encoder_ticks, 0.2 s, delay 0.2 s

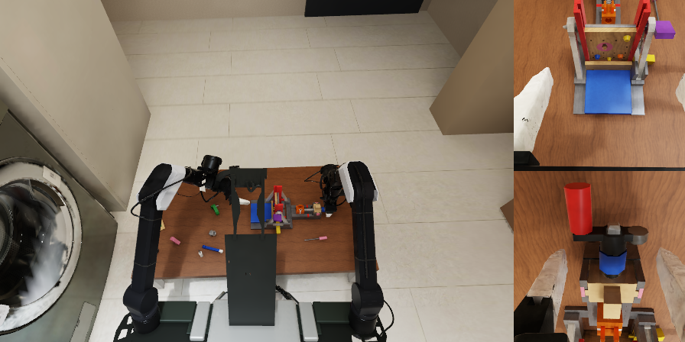R joints 4 118 -82 22 -3 94, 400 -308 340, 3 -4 -100, -100 0 -3, 68. L joints -24 113 -82 5 -44 60, 398 30 495, 0 -89 -46, -100 0 0, 100. Camera -175 -26 1455, 57 1 -82, 0 -100 -2
2097,3392,1118,2303,2013,3115,68,1780,3334,1112,2110,1547,2732,100

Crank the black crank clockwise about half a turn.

2000,3393,972,2493,2194,3014,36,1780,3334,1112,2110,1547,2732,101
